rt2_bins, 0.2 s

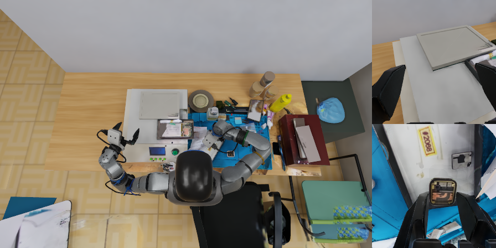R 233 -128 39, -4 1 -100, 71 71 -2, 32. L 233 278 228, 89 -35 -28, -36 -93 3, 82. Camera -11 41 1025, 31 -1 -95, -1 -100 1

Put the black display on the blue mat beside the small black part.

0 126 118 129 127 128 142 177 128 128 128 128 128 128 0
